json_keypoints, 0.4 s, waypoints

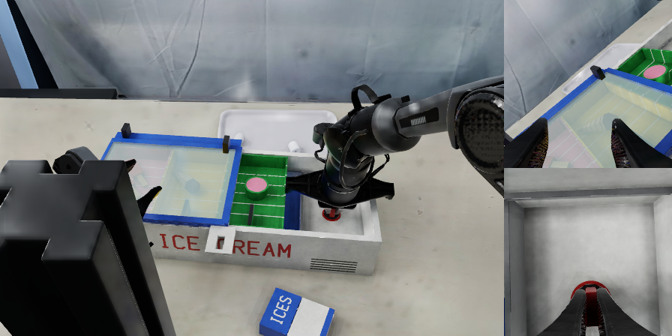R 369 -168 45, 36 -3 -93, -7 -100 0, 8. L 295 123 162, 86 -47 -18, -49 -71 -50, 45. Camera -157 -48 592, 75 2 -66, 3 -100 0
{"right": {"points": [325.7, -165.1, 157.3, 369.8, -154.5, 45.3, 368.0, -182.0, 45.4]}, "left": {"points": [191.9, 179.4, 182.9, 279.3, 99.3, 145.6, 311.5, 145.9, 178.2]}}

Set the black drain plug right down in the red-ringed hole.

{"right": {"points": [326.0, -165.2, 154.0, 370.2, -147.4, 41.8, 367.4, -189.5, 42.0]}, "left": {"points": [191.8, 179.3, 182.9, 279.0, 98.8, 145.3, 311.7, 146.1, 178.4]}}
